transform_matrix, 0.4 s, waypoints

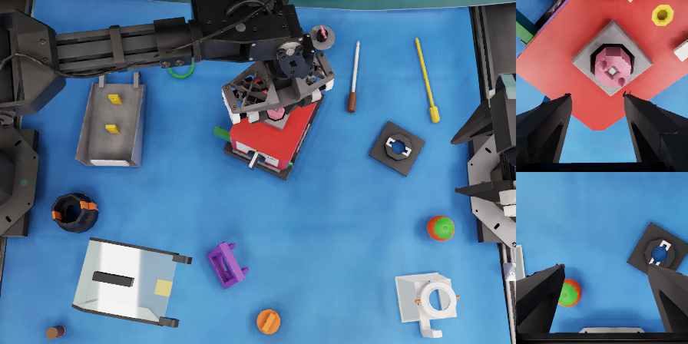R -10 -266 225, 0 49 -87, 100 0 0, 59. L 93 -28 132, -6 3 -100, 38 -92 -5, 36. Camera -153 3 790, 22 -1 -97, 1 -100 1
right matrix: 0.000 1.000 -0.004 -0.010 0.869 0.002 0.494 -0.266 0.494 -0.004 -0.869 0.225; gripper: 0.059
left matrix: 0.924 0.378 -0.062 0.093 0.380 -0.924 0.033 -0.028 -0.045 -0.055 -0.998 0.132; gripper: 0.036

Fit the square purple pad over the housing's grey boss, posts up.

right matrix: 0.002 1.000 -0.004 -0.010 0.870 0.001 0.494 -0.266 0.494 -0.005 -0.870 0.224; gripper: 0.060
left matrix: 0.869 0.425 -0.255 -0.007 0.461 -0.881 0.103 -0.015 -0.180 -0.207 -0.962 0.127; gripper: 0.037
